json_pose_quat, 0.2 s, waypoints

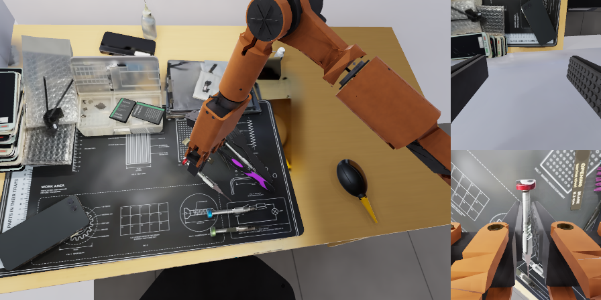R 408 46 64, -16 22 -96, 65 -71 -27, 8. L 382 391 339, -3 -1 -100, -100 2 3, 73. Camera 200 88 608, 40 -17 -90, -13 -98 13
{"right": {"position": [0.408, 0.046, 0.064], "rotation": [0.133, -0.924, -0.356, 0.033], "gripper": 0.008}, "left": {"position": [0.382, 0.391, 0.339], "rotation": [0.015, 0.699, -0.715, -0.006], "gripper": 0.073}}

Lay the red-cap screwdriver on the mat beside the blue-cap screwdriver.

{"right": {"position": [0.387, 0.027, 0.063], "rotation": [0.125, -0.841, -0.522, 0.061], "gripper": 0.002}, "left": {"position": [0.382, 0.391, 0.340]}}
